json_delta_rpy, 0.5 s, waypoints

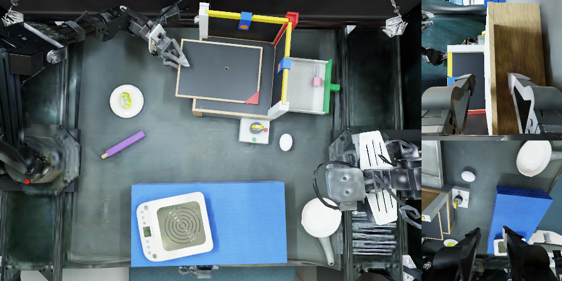R -33 -256 297, -5 31 -95, -99 -14 1, 32. L 263 58 87, -58 -81 -9, 4 8 -100, 40. Camera -4 5 848, 8 -2 -100, 0 -100 2

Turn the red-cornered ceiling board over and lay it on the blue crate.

{"right": {"position": {"x": 0.0, "y": 0.0, "z": -0.1}, "grip": 0.50}, "left": {"position": {"x": -2.5, "y": -1.2, "z": -2.7}, "rotation": {"roll": 0.0, "pitch": -0.2, "yaw": 0.1}, "grip": 0.00}}
